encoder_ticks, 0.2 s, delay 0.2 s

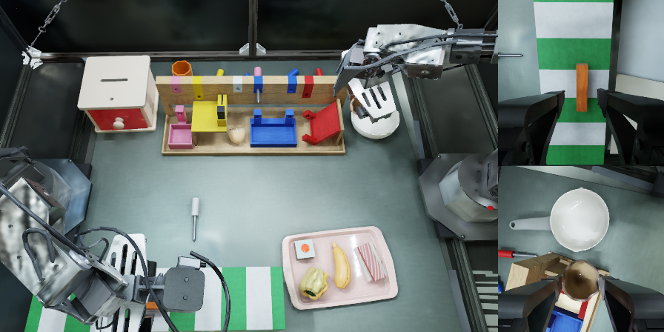R joints -24 -5 25 -15 76 146, 165 -219 134, 18 -20 -96, -95 -28 -12, 39. L joints -40 -1 10 6 72 -43, -226 172 186, 0 -17 -99, -100 0 0, 34. Camera -289 26 770, 44 -1 -90, -2 -100 1
1779,1989,2338,1875,2913,3712,39,1592,2038,2167,2121,2869,1562,34

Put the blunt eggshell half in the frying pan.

1579,2014,2450,1881,2858,3702,36,1592,2038,2167,2121,2869,1562,34
